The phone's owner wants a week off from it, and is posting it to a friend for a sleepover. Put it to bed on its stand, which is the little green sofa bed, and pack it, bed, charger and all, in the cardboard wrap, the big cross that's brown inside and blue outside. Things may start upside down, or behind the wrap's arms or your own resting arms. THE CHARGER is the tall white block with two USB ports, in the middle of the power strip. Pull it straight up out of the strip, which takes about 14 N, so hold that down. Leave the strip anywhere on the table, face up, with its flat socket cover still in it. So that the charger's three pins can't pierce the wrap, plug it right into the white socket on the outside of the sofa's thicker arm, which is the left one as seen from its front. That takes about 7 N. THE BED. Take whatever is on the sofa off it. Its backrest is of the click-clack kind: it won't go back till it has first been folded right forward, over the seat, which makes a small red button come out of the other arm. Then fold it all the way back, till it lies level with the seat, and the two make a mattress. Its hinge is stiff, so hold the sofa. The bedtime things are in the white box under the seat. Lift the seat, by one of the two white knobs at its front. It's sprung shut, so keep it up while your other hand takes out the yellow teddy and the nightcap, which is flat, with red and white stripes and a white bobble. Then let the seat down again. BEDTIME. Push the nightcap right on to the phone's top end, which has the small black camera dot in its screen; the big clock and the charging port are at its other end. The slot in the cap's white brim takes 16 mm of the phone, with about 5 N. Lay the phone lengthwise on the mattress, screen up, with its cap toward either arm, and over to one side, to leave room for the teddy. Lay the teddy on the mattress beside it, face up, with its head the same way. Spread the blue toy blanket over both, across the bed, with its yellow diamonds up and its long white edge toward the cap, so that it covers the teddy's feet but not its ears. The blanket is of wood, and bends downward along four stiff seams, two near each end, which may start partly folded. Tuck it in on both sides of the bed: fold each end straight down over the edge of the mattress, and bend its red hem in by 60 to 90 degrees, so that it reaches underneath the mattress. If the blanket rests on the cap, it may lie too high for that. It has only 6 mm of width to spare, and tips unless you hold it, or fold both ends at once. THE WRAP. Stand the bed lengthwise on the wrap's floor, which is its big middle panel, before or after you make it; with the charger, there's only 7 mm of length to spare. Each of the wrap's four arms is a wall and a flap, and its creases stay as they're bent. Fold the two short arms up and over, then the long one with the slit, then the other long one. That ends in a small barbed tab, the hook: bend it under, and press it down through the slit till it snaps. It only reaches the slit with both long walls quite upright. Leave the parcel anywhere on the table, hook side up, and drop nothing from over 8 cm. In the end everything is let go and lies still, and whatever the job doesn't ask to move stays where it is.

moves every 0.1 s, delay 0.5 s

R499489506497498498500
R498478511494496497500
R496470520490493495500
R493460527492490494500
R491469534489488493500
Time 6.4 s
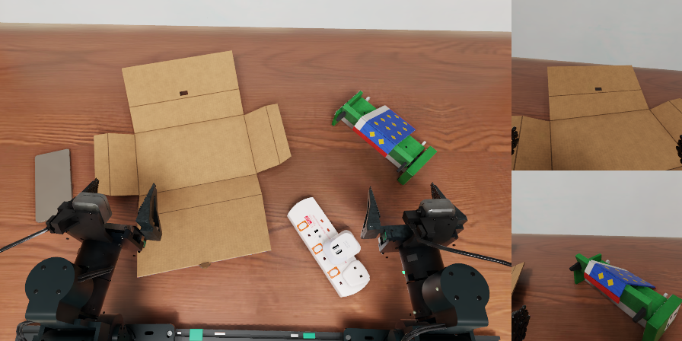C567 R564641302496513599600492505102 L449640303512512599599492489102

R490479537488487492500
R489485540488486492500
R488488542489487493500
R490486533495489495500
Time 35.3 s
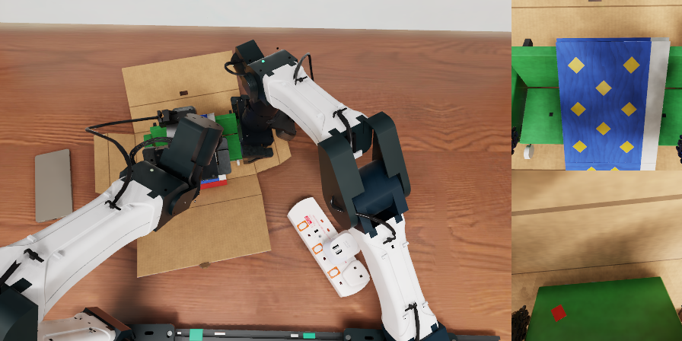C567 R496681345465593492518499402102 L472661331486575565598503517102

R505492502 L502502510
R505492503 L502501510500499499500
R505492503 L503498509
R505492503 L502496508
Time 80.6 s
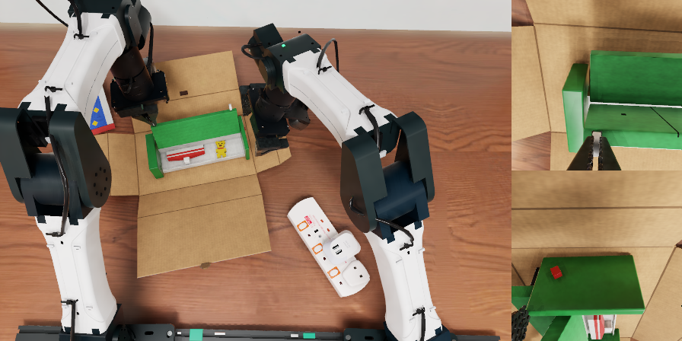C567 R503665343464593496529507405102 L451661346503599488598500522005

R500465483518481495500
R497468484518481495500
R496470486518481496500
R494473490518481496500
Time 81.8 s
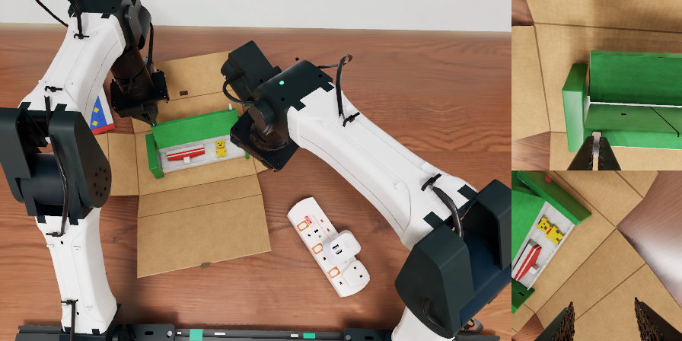C567 R502648323482597517584524451041 L451661346502599488597500522005

R481505509515481494500
R480511511514482493500
R479518512513482492500
R478522516513482492500
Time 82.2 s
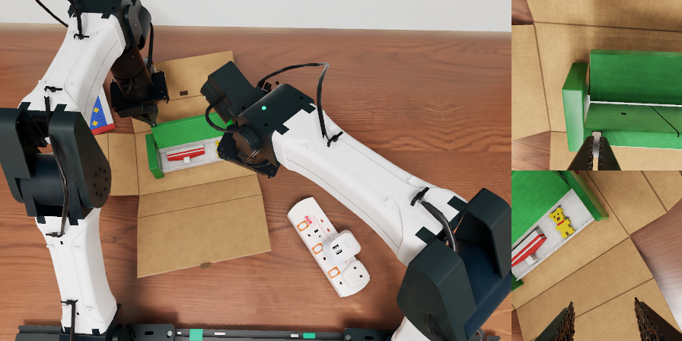C567 R497651323486595527594522473041 L451661345502599488597500522005

R478523519512483493500
R483517515509487494500
R485513515508489496500
R483506517508491498500
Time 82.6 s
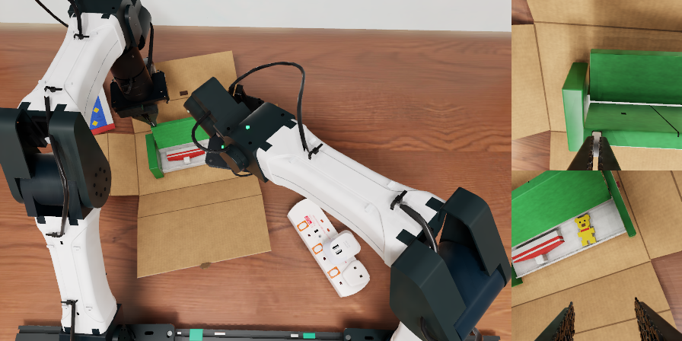C567 R490655327485591538598518497041 L451661345502599488597500522005

R483504517508492499500
R485500514507494501500
R488495513505497502500
R491494511504499503500
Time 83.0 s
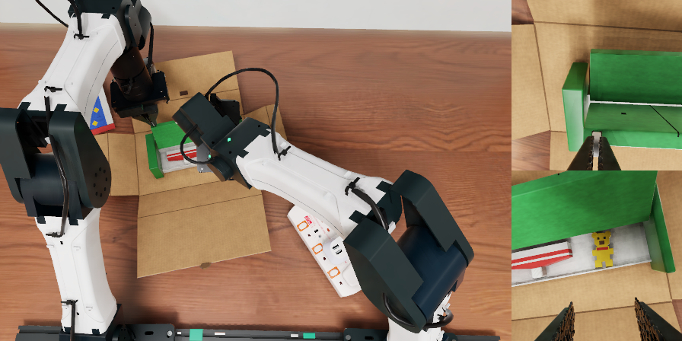C567 R485664332485588545598509515041 L451661345502599488597500522005

R492496510503500503500
R492494511503501504500
R493494511503501504500
R493493511503501505500
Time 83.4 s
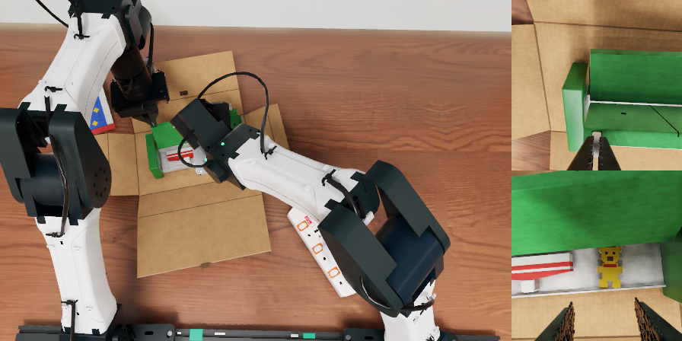C567 R483669335486587548597503523041 L451661345502599488598500522005

R494494511502501505500
R494493510502502505500
R494492509502502505500
R494489509502502505500
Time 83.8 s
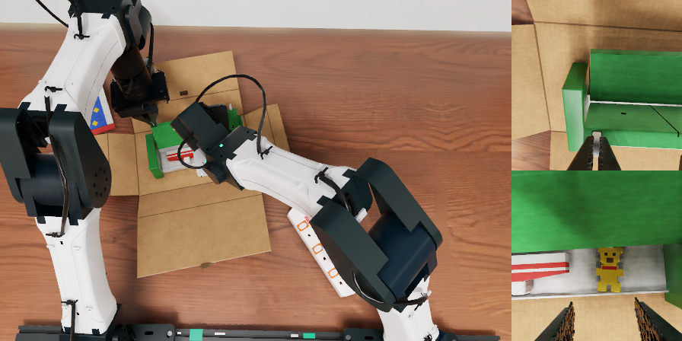C567 R483673335487587547597501525041 L451661345502599488598500522005

R494487510503502506500
R494487510503503506500
R494487509502503506500
R495488509502503506500
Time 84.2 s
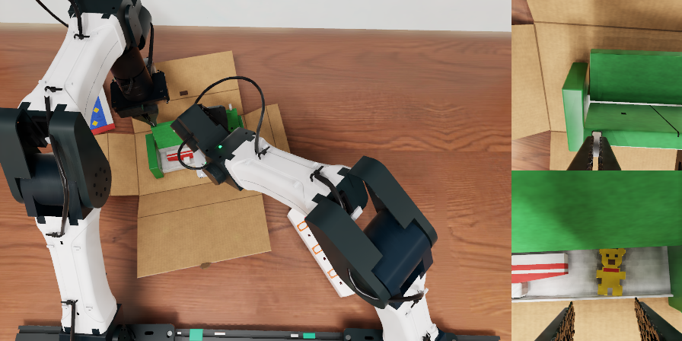C567 R483674335488587547597500526041 L451661345502599488598500522005

R494488509502503506500
R494487509502503506500
R494487509502503506500
R494487509502503506500
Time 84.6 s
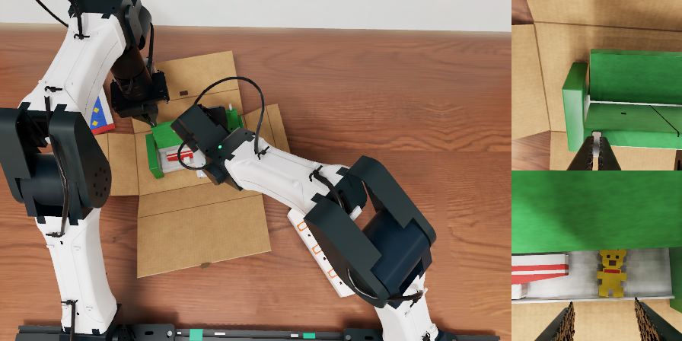C567 R482674336487587547596500526041 L451661345502599488598500522005

R494487509502503506500
R495488509502503506500
R494488508502502505500
R494489507502502505500
R494489506502502505500
R494489506501502505500
R494490505501502505500
R494490505501502505500
R495490505501502504500
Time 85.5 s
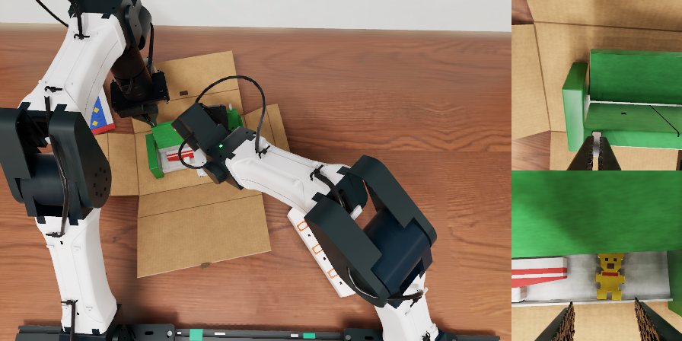C567 R482674336487587548597500526041 L451661345502599488598500522005

R495491505501502504500
R495491505501502504500
R495491505501502504500
R495491505501502504500
R495491505501502504500
R496492504501502504500
R496492504501502504500
R495489505501502505500
R493486507502502507500
R493486507502502507500
R494487505501502506500
R495491502500501504500
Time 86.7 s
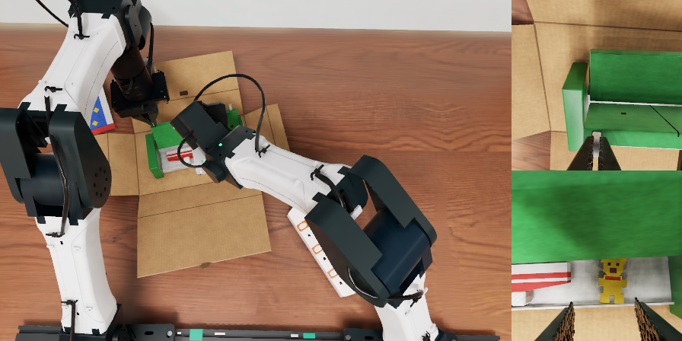C567 R482673337486586548597501525041 L451661345502599488598500522005

R496494501500500502500
R498497499
R498497499
R498497499
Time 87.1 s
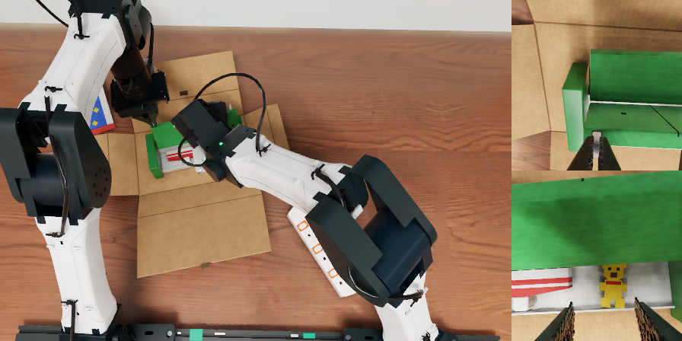C567 R482672338486586549597503524041 L451661345502599488598500522005

R498497499
R498497499
R498497499
R498497499
R498497499
R499497500
R499497500
R499497500
R499497500
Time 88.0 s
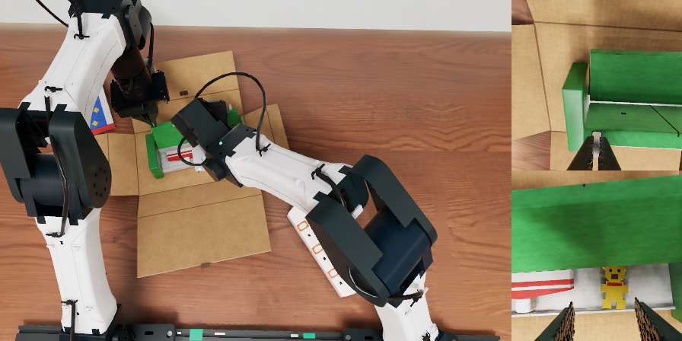C567 R481672338485586549597503524041 L451661345502599488598500522005

R500497500
R500497500
R500497500
R500497500
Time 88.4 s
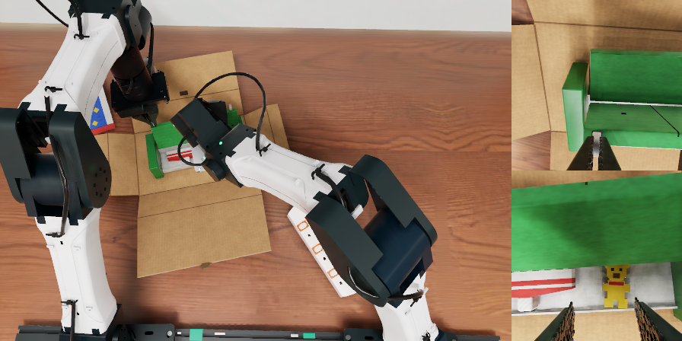C567 R481672338485586549597504524041 L451661345502599488598500522005

R500497500
R500497501
R500497500
R500497500
R500497500
R500497501
R500497500
R500497500
R500497501
R500498500
R503503497500506498500
R506509494499512497500
R508514502500513497500
R504516509502510498500
R503519513502506497500
R503520512501504497500
R502518510501502497500
R501516510501502497500
R501515510501502497500
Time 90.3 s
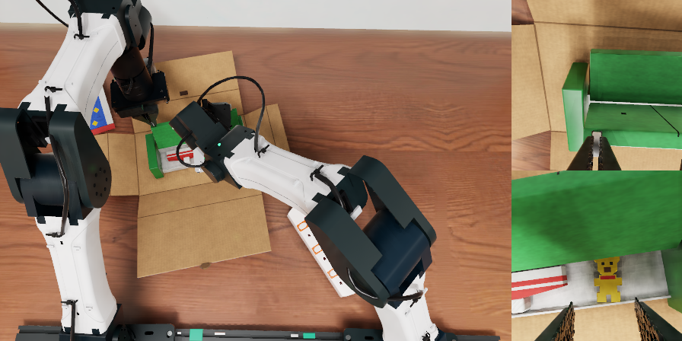C567 R483673338489586550599504514041 L451661345502599488598500522005

R502516510501502497500
R503517510501501497500
R503516510501501497500
R503514509500501497500
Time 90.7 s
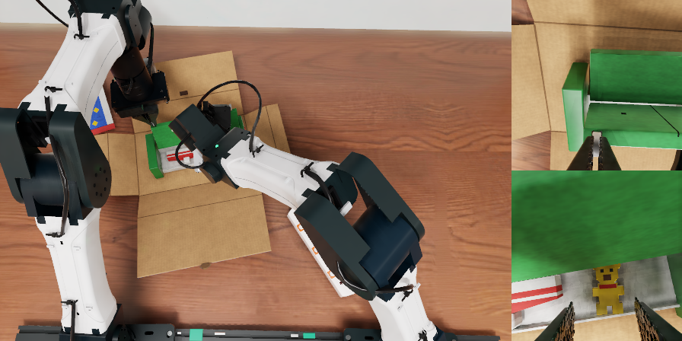C567 R482677339490586550599504513041 L451661345502599488598500522005

R503511507500501497500
R503510506
R503510505500501497500
R503510505500500497500
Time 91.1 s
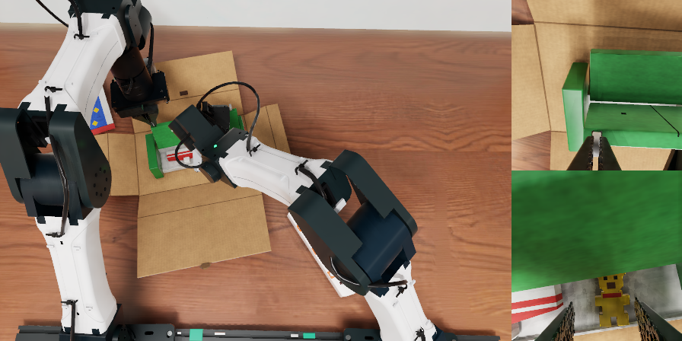C567 R482679340491586550599504512041 L451661345502599488598500522005

R503510505500500497500
R503510504500501497500
R503510504500500497500
R503510504500500497500
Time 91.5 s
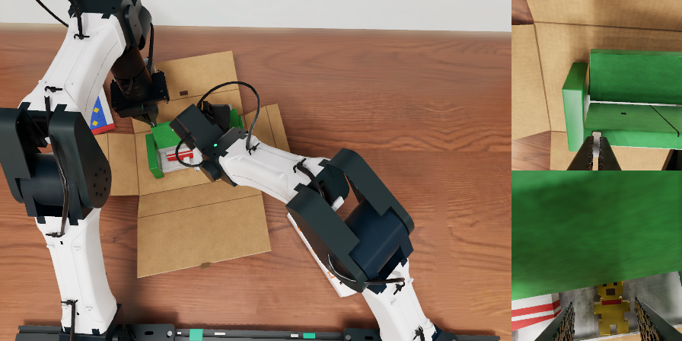C567 R482679341491586550599504512041 L451661345502599488598500522005

R503511504500500497500
R503510504500500497500
R503510504500500497500
R503511504500500497500
R503511504500500497500
R503511504500500497500
R503510504500500497500
R503510504500500497500
R503509504500500497500
R502507504
R502506504
R503506504
R503506504
R503506503
R502506503
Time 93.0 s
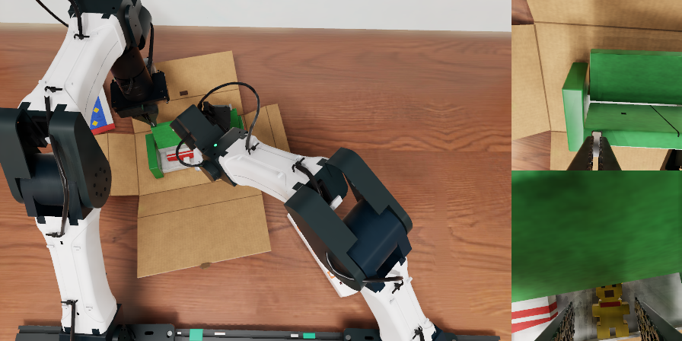C567 R482681341491586550599503512041 L451661345502599488598500522005

R502506503
R503509505501500496500
R503511506502500495500
R504511506501500495500
R504509505501500496500
R502503503501500498500
R501499501501500499500
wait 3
R501500502
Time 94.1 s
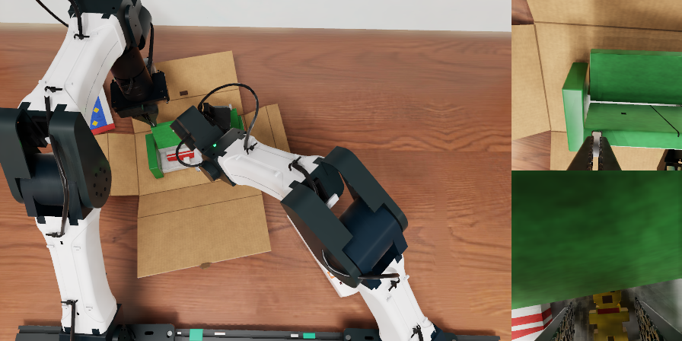C567 R482682342493586550599502511041 L451661345502599488598501522005

R501500502
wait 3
R501500501500500499468
R501500501500500499468
R500500501500500500485
R500500501500500500486
R500500501500500500486
R500500501500500500486
hold
hold
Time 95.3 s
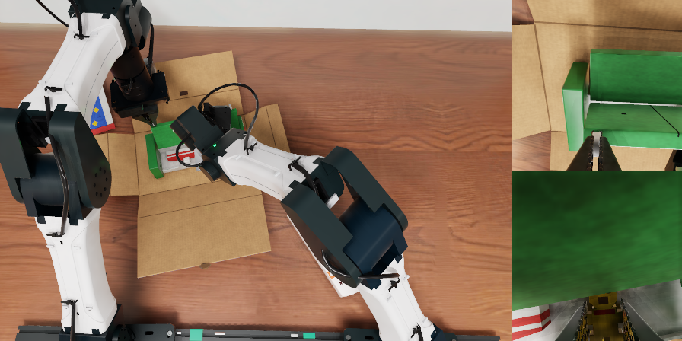C567 R482682342493586551599501511023 L451661345502599488598501522005

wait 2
R500488499
R499477498501500501490
R502479488501500500490
R505481479500500500490
R507471475
R508466472
R524461478500505501490
R543459483501510501490
R551469486501512501490
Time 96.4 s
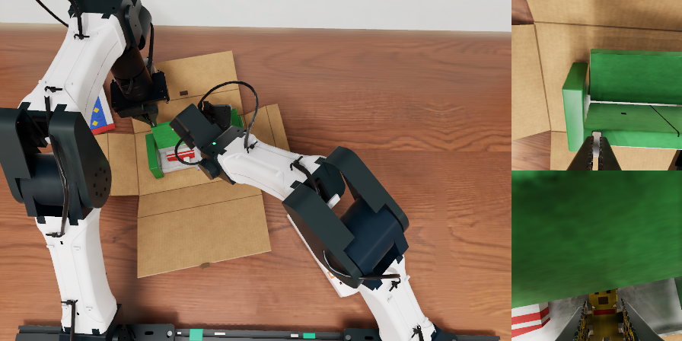C567 R483680342494586550599501511023 L451661345502599488598501522005

R554480491501513501490
R553491490499513500490
R537498489498509500490
R536501488499508500490
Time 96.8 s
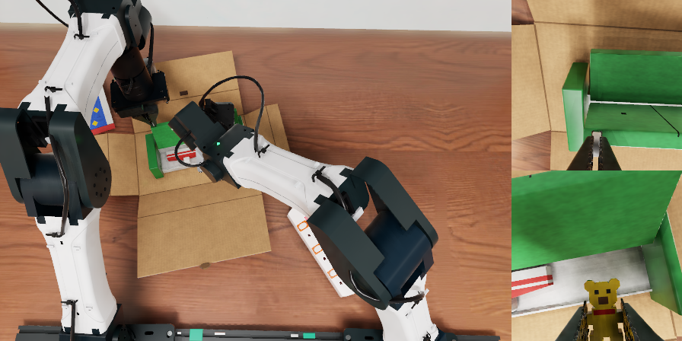C567 R488668335495586550600500510023 L451661345502599488598501522005

R540504487499507500490
R547505488500508501490
R534502491500506501490
R531506489499505501490
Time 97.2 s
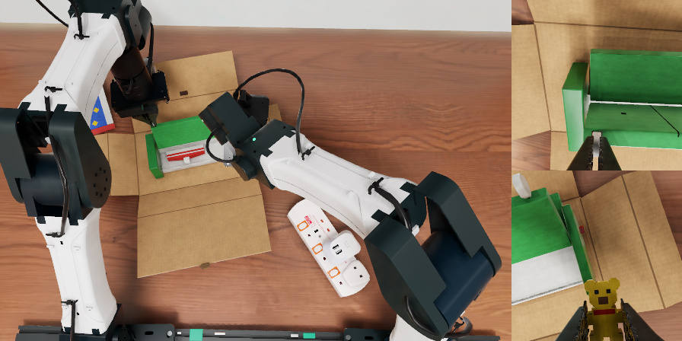C567 R504662335501586552600500498023 L451661345502599488598501522005

R533512488499505501490
R541518486498507500490
R530513487498505500490
R527516487498504501490
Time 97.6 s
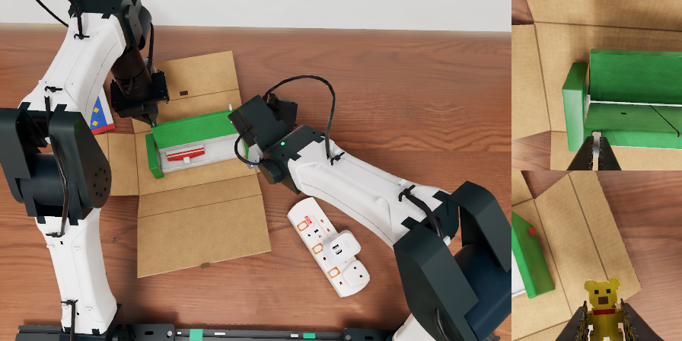C567 R516664334505586551599500490023 L451661345502599488598501522005

R528520488499505502490
R534525486498506501490
R526520485497504500490
R517520486497502500490
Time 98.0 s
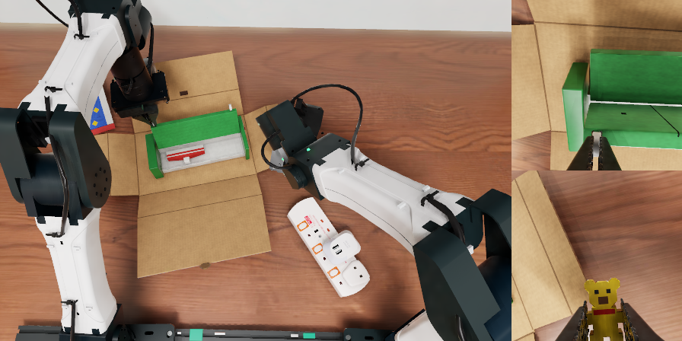C567 R527668333510586550598500482023 L451661345502599488598501522005

R510520489
R511523488497501500490
R511526486495501499490
R510527485494500499490
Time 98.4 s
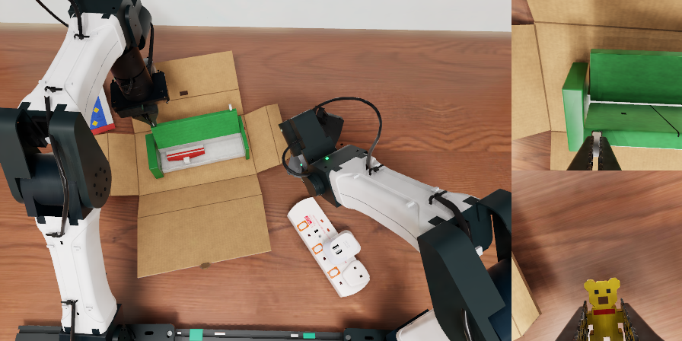C567 R536674332513586550597500475023 L451661345502599488598501522005

R508524485494500499490
R506522487495500500490
R503521490496499500490
R503522490496499500490
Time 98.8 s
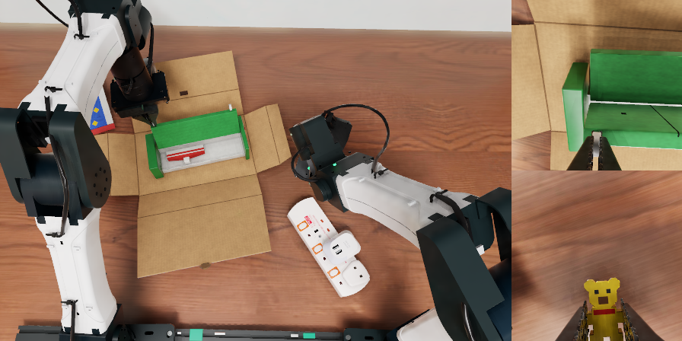C567 R538676333513584552596502473023 L451661345502599488598501522005

R502522489495499499490
R503521488495499499490
R503517488495499500490
R503514488496499500490
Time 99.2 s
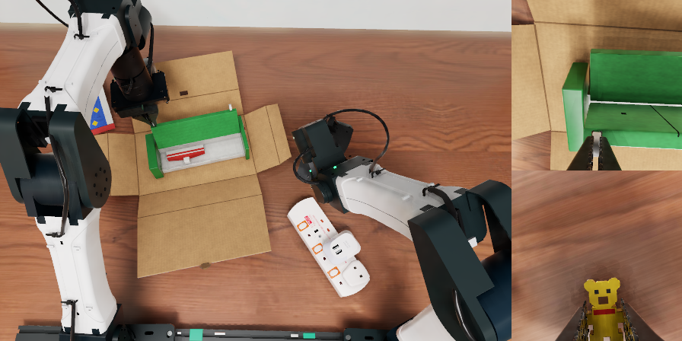C567 R539679333513584553596502472023 L451661345502599488598501522005

R503513487496499500490
R503513486495499500490
R503514485495499499490
R503514486495499499490
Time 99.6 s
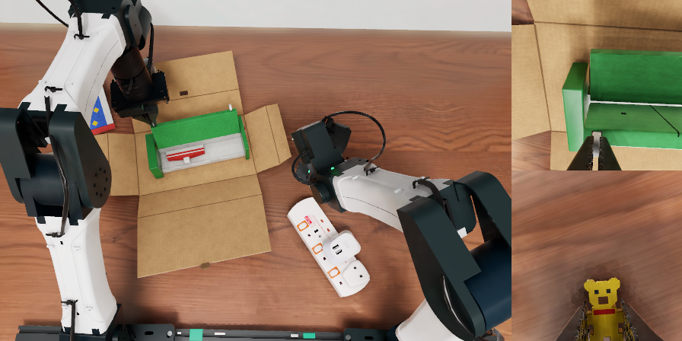C567 R539682334513584552596502472023 L451661345502599488598501522005

R503514486495499499490
R503514486495499499490
R503513486495499499490
R503513486495499499490
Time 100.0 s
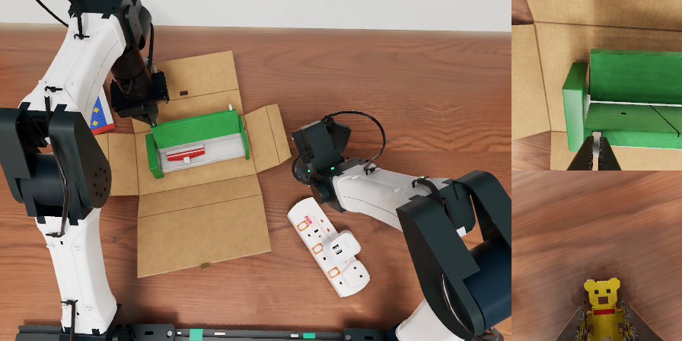C567 R539682334513584553596502472023 L451661345502599488598501522005

R502511488496499500490
R502510489496499500490
R502510489496499500490
R501509490497500500490
R502509490497500500490
R502509490497500500490
R502509490497499500490
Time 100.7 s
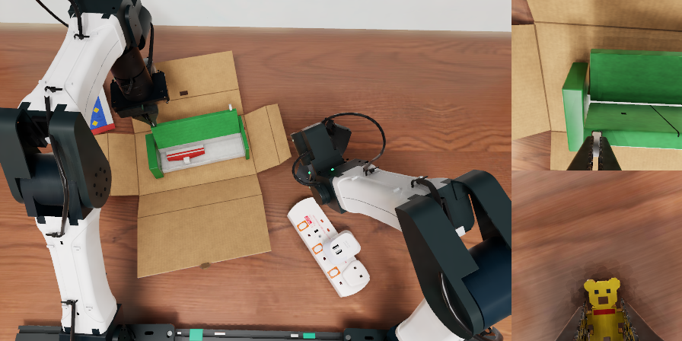C567 R540683333514584552596502472023 L451661345502599488598501522005

R501508491497499500490
R501508491497499500490
R501508491497500500490
R501508491497500500490
R501508491497500500490
R501508491497499500490
R501508491497499500490
R501507492
R500506493
R500508491497499500490
R500510489496499500490
R500510489496499500490
R500509490496499500490
R500508491497499501490
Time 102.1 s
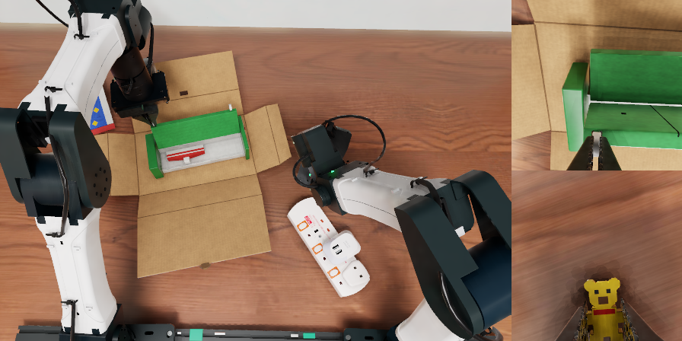C567 R540684332514585551596501472023 L451661345502599488598501522005

R500505494498500500490
R500502497499500500490
hold
R499501498
R499501498
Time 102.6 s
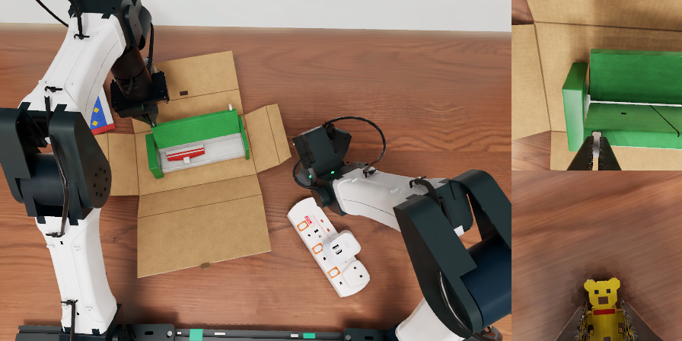C567 R540685331514586550596501472023 L451661345502599488598501522005

R499501498
R499501498
R499501498
hold
hold
hold
R500501499500500500527
R501501499500500500527
R501501499500500500518
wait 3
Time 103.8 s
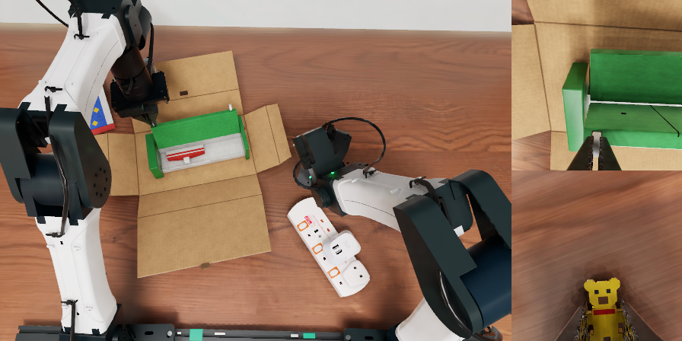C567 R540685331514586550596501472031 L451661345502599488598501522005

R498482504502500501500
R496463508504500502500
R491452497506497502540
R485444490509493502540
R475441480511489502526
R470446471511486500508
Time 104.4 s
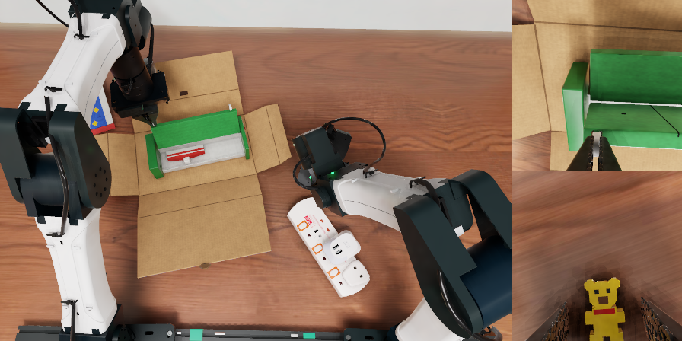C567 R540685330514586549596500472049 L451661345502599488598501522005

R466460478510487499500
R465470489509490499500
R465478495507492499500
R472478501507495500500
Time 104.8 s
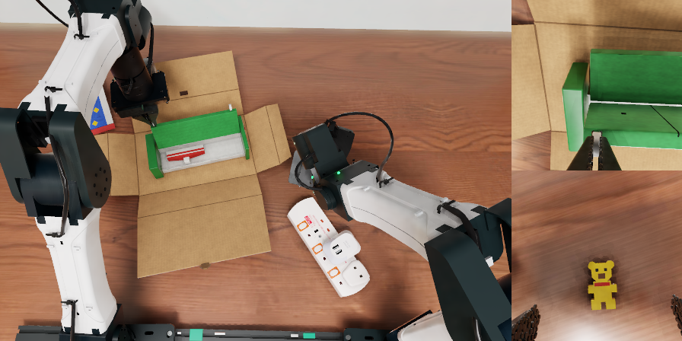C567 R537672326510585552598502478092 L451661345502599488598501522005

R467477508508495502500
R462480511508495502500
R455482511508494502500
R463482511508496502500
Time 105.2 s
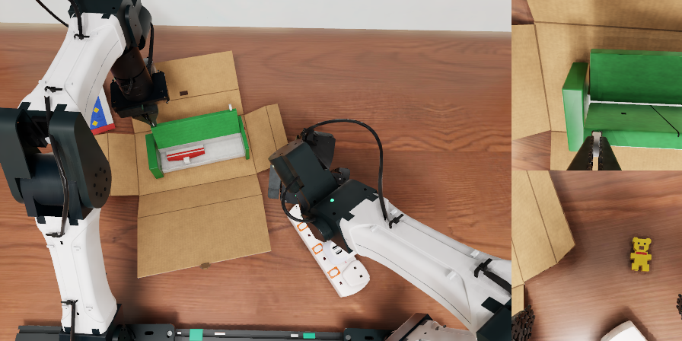C567 R525664318502581558600502494095 L451661345502599488598501522005

R464484514508496502500
R461488518508495502500
R454490520509493502500
R465491515507494501500
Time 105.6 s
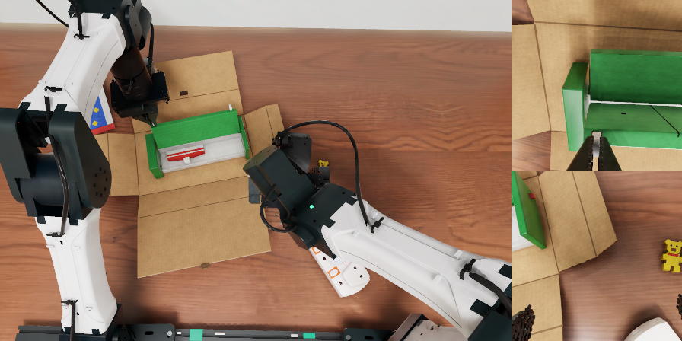C567 R514661318497578562600502502095 L451661345502599488598501522005

R467494516506493500500
R464496520507493501500
R457500523507491501500
R466499516505492500500
